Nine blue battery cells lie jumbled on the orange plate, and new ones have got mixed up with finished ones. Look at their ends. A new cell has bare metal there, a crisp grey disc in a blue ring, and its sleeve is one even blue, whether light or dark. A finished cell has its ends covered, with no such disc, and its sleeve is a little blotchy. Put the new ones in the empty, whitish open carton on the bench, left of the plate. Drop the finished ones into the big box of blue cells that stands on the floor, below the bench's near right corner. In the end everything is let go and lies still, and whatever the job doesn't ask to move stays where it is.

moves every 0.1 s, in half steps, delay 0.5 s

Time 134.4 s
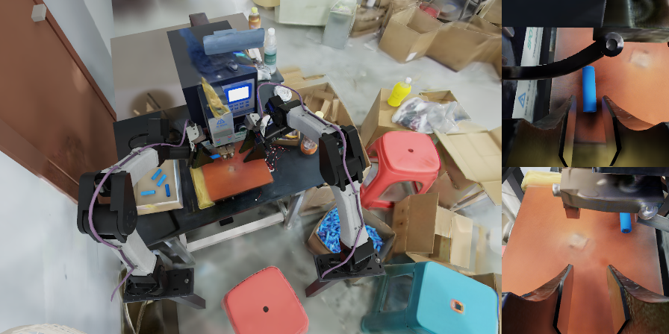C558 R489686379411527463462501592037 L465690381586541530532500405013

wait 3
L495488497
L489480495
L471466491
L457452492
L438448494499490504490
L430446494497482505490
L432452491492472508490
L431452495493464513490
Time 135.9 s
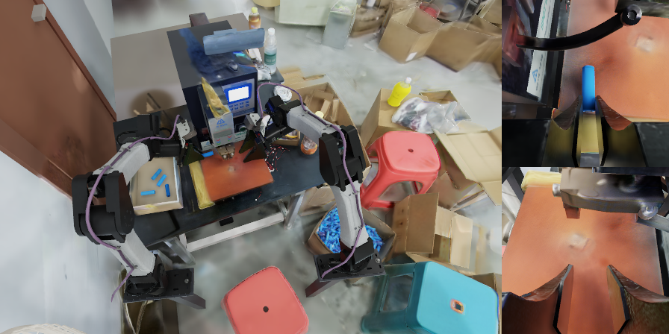C558 R489686379411527463462501592037 L455687381582546533540495408013

L423466507489446514490
L422464509491444514490
L422464509493444513490
L422464511495442513490
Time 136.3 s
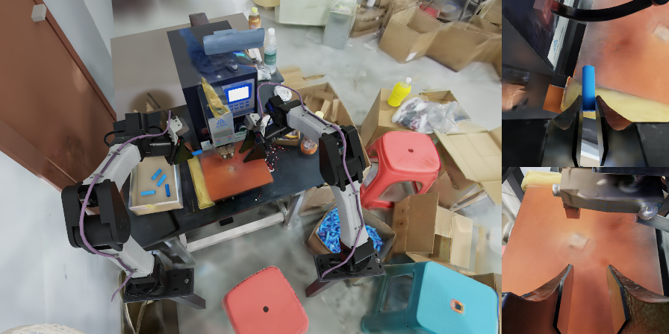C558 R489686379411527463462501592037 L445685382570556544557493418013

L420468510495442513490
L420468510497440514490
L418474510499440512490
L418478510501442513490
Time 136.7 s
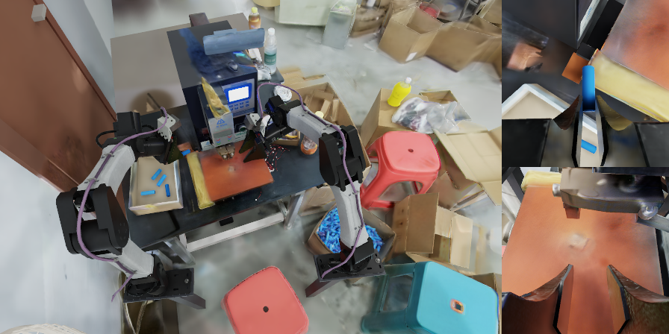C558 R489686379411527463462501592037 L436685383554565554575492434013

L426486512504450511490
L434492512508458510490
L452488514511470507490
L462496512511478505490
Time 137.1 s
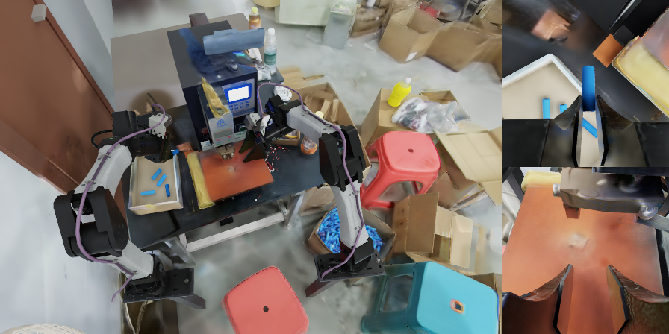C558 R489686379411527463462501592037 L425688384532574559591494459013

L468502513512484503490
L475500513512488503490
L477502511512490503490
L480502514512490503490
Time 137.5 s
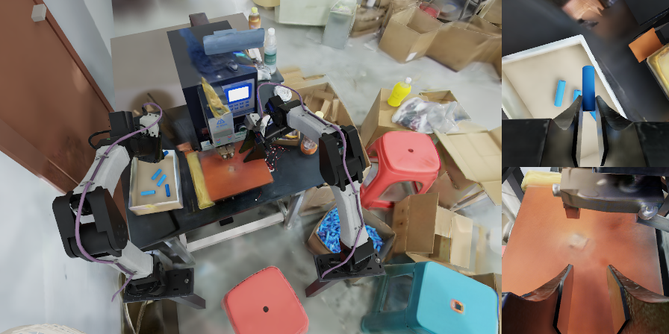C558 R489686379411527463462501592037 L418689384520577561596497473013

L483500512512492503490
L482500514512492503490
L482500514512492503490
L483504512512492503490
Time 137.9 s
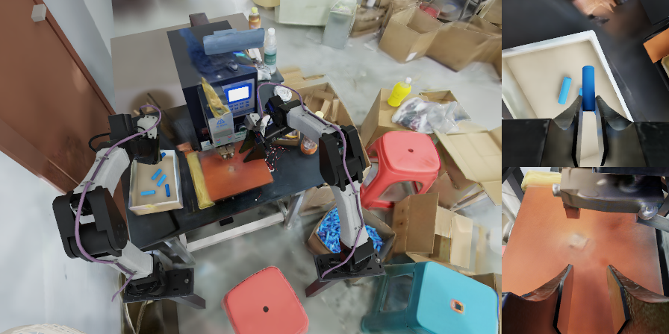C558 R489686379411527463462501592037 L416691384517577562597497477013

L483506512510492500490
L485506513510492500490
L484504515510492500490
L485504513510494502490
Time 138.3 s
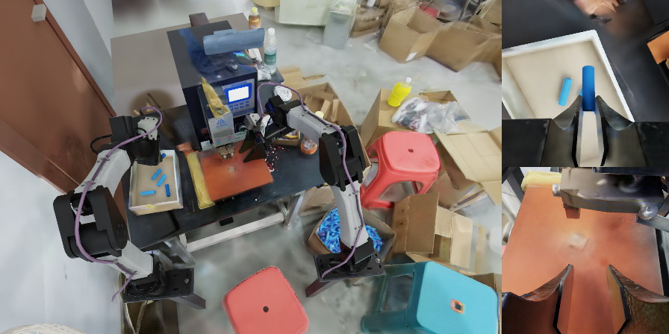C558 R489686379411527463462501592037 L416693384516576563597498477013

L485502513508494502490
L485500511508494502490
L485500511508494502490
L485498511508494502490
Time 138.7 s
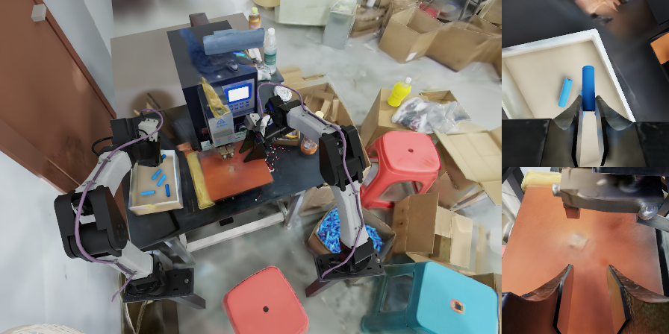C558 R489686379411527463462501592037 L416694384516576563597498477013

L485498511508494502490
L486498509506494501490
L488496508506494499490
L495498505
hold
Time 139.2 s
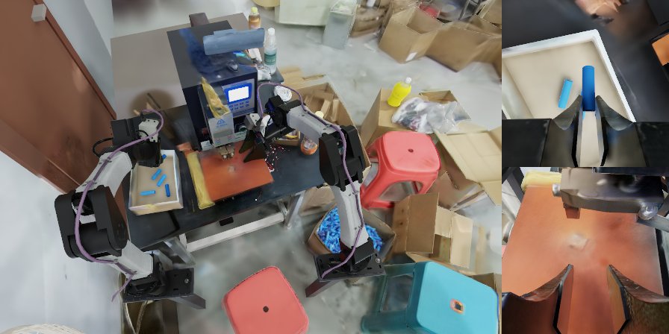C558 R489686379411527463462501592037 L416695384516575564597499477013

hold
L500496500
hold
hold
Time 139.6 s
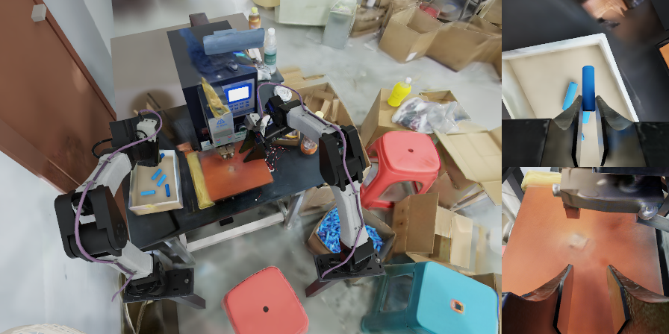C558 R489686379411527463462501592037 L414695385514574566598499480013

hold
hold
hold
hold
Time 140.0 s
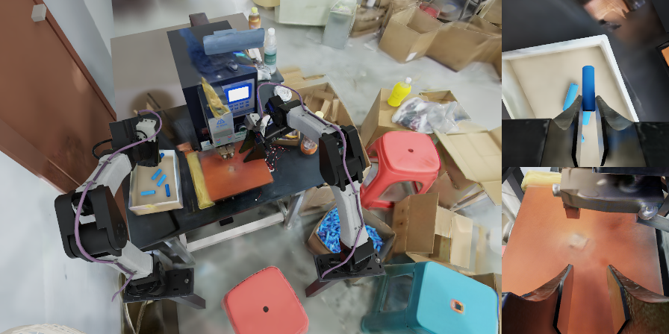C558 R489686379411527463462501592037 L414696385514573567598499481013

hold
L500512500
L502526500
L502542500
L502552502
L501552506
L500550510
L499540512
L499534512
L500530510
L500528508
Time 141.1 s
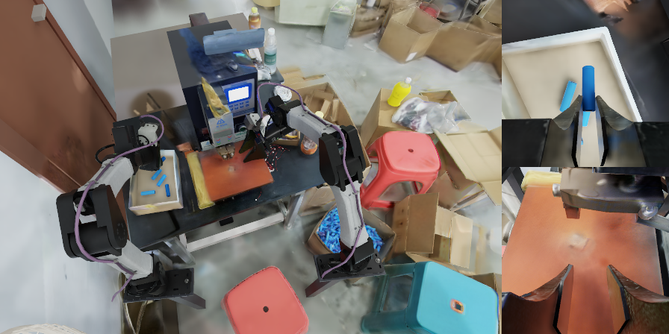C558 R489686379411527463462501592037 L414703384514574566598499481013

L501526506
L501526504
L501526504
L502528502
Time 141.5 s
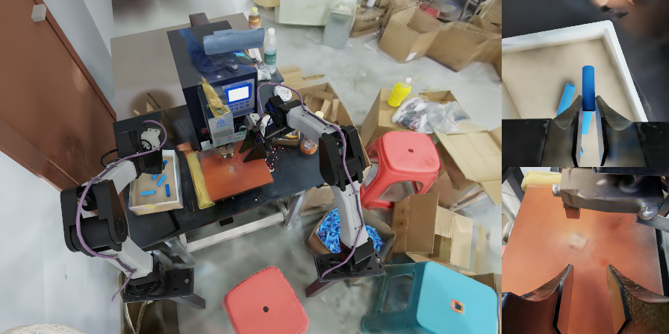C558 R489686379411527463462501592037 L414706384514573567598499481013

L502524502
L502520502
L502516502498502500514
L502516502498502500514
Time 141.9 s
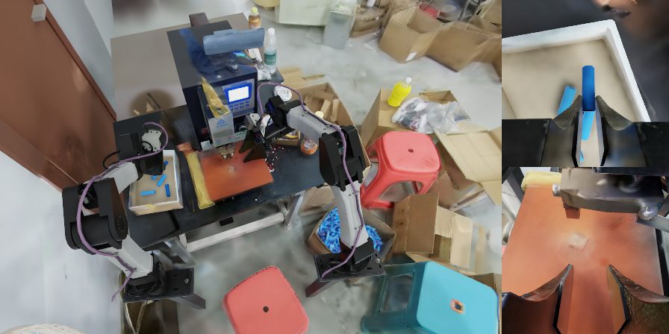C558 R489686379411527463462501592037 L414708385514573567598500481013

L502516502498502500512
L502516500
L502514498
L502508498
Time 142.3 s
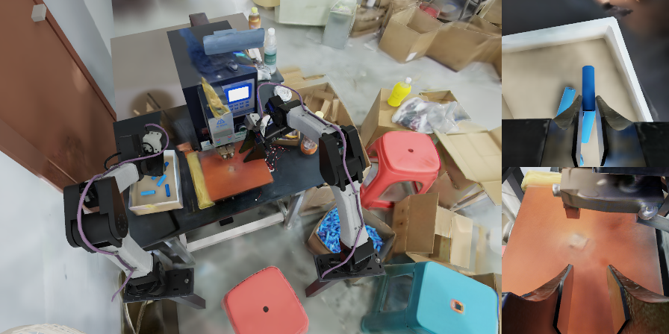C558 R489686379411527463462501592037 L414710385514572568598500481014

hold
hold
L502494500
L502486498
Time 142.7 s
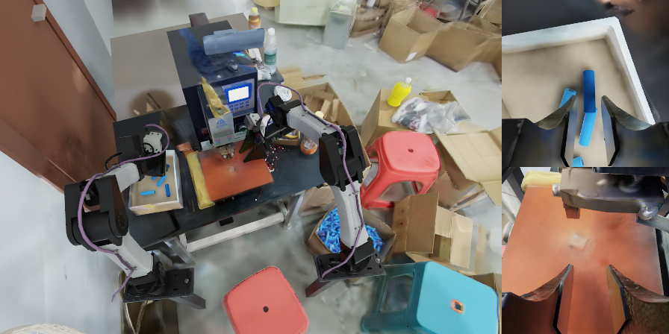C558 R489686379411527463462501592037 L414711385514573567598499481026

L502456498
L502428498
L502396500
L501368504
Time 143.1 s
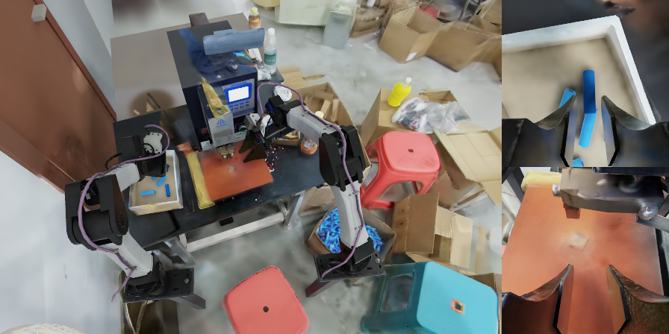C558 R489686379411527463462501592037 L414712385514573567598499481026

L502376498
L503402488
L504442481
L506462481494502499500
L506466485
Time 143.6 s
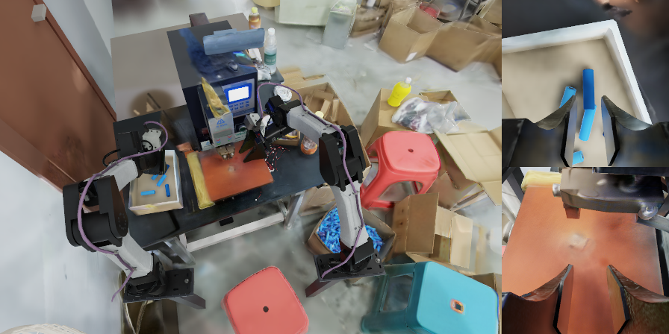C558 R489686379411527463462501592037 L414703386514573567598499481026

L504462493
L503460497
L500458498
L500462498
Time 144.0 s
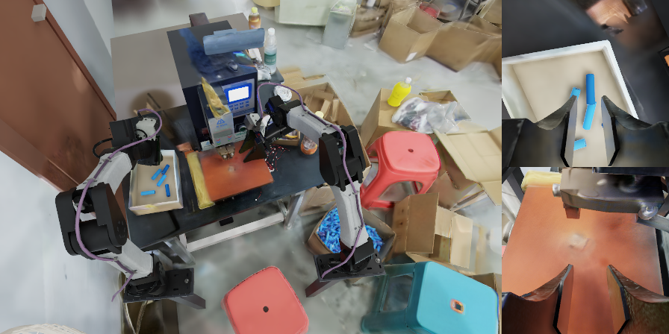C558 R489686379411527463462501592037 L414696386514574566598499481026

L502472498
L502488498
hold
L502506498
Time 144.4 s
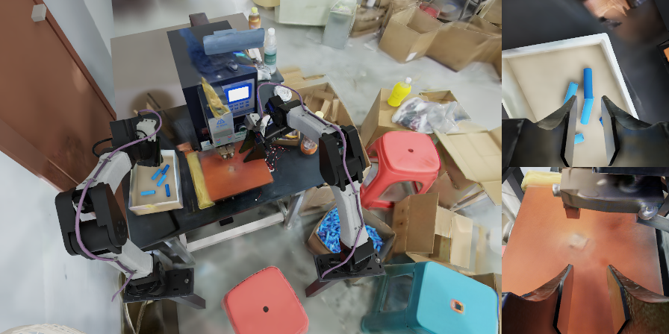C558 R489686379411527463462501592037 L414694386514574566598499481026

L502504500
hold
hold
hold
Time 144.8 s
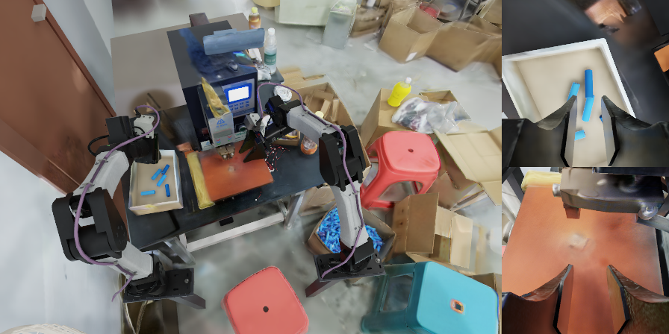C558 R489686379411527463462501592037 L414691385514573567598500480026

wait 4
R505490497
R510480492
R519460482
R529438472
R534422467
R537420463
R535438471
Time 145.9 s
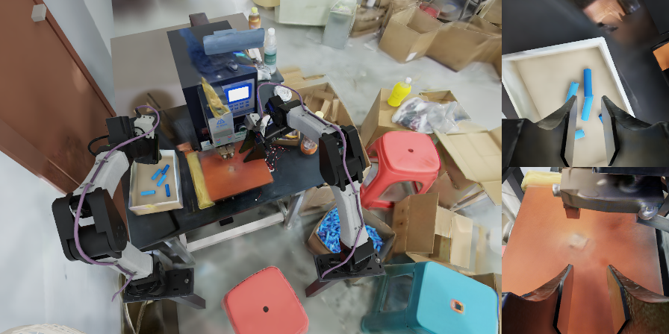C558 R489686378411527463461502592037 L414691385514573567598499480026

R531454480
R521472488
R515480495
R510480500
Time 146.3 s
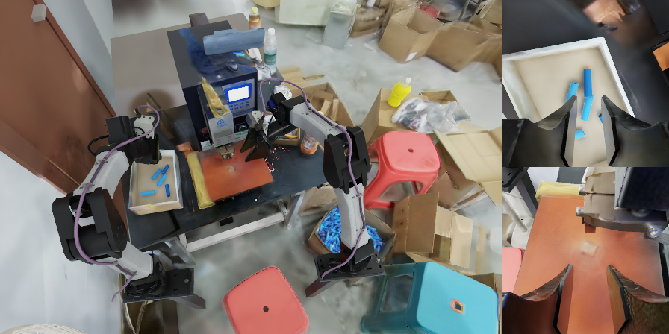C558 R492677374412527462460500592037 L414691385514573567598499480026

R510480502
R507480504
R507480504
R507482504
